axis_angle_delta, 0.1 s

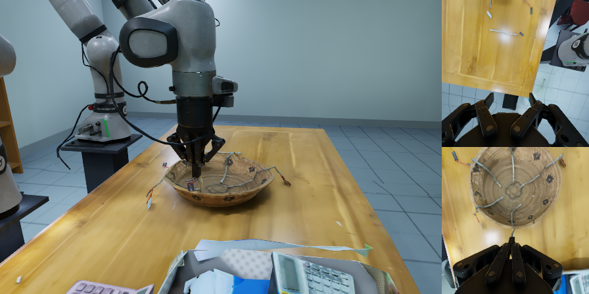R 483 -223 122, -1 5 -100, 99 -13 -2, 3. L 309 526 320, 0 0 -100, -98 -19 -1, 87. Camera 646 -858 391, -16 94 -31, 99 17 0

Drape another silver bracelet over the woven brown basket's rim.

right position: -0.3 -2.9 -2.9; rotation: 0.45 -0.87 -0.19 1.9; gripper: 0.0
left position: 0.0 0.0 0.0; gripper: 8.7
